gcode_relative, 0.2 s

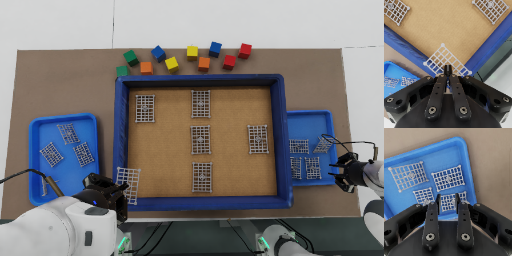R 361 -530 148, -1 -2 -100, -97 25 1, 29. L 350 180 380, 13 -15 -98, -78 -63 0, 4. Camera 442 4 868, 12 0 -99, -1 -100 0

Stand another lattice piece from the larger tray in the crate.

T1 G91 G1 X-0.6 Y-0.4 Z-31.8 A0.1 B0.1 C-0.1 S30.0
T2 G91 G1 X0.2 Y-10.1 Z-33.3 A-0.1 B0.0 C0.5 S0.1
